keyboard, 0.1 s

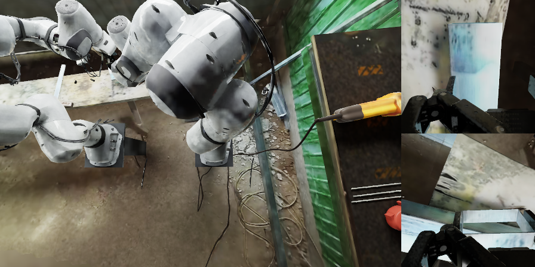R -260 847 405, -1 100 0, -84 -1 -55, 76. L -425 849 466, -1 100 0, -28 0 96, 88. Camera 946, 0 99 12, 100 0 0

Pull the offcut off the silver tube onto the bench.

R> a14 s1 e4 x40 L> a14 r3 s1
